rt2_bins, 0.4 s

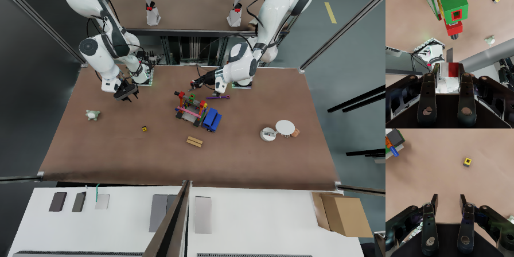R 452 -370 362, 2 2 -100, 60 -80 0, 40. L 364 24 415, -24 -74 -63, 83 -50 26, 28. Camera 877 25 1053, -31 0 -95, -2 100 0

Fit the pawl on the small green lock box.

0 128 128 128 128 128 128 134 149 131 114 128 169 141 254
